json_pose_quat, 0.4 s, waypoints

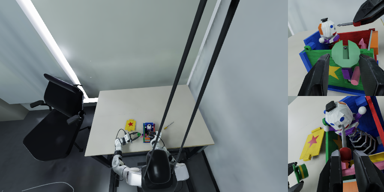R 303 5 138, 87 18 -46, -12 -83 -55, 12. L 313 112 123, 28 -96 5, -93 -28 -23, 31. Camera -77 75 1094, 65 -4 -76, -9 -100 -2
{"right": {"position": [0.303, 0.005, 0.138], "rotation": [0.217, -0.832, 0.196, -0.472], "gripper": 0.012}, "left": {"position": [0.313, 0.112, 0.123], "rotation": [0.365, 0.498, -0.476, 0.626], "gripper": 0.031}}

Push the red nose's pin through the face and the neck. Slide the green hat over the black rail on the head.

{"right": {"position": [0.299, 0.010, 0.135], "rotation": [0.220, -0.834, 0.192, -0.469], "gripper": 0.000}, "left": {"position": [0.311, 0.109, 0.122], "rotation": [0.371, 0.497, -0.479, 0.622], "gripper": 0.016}}
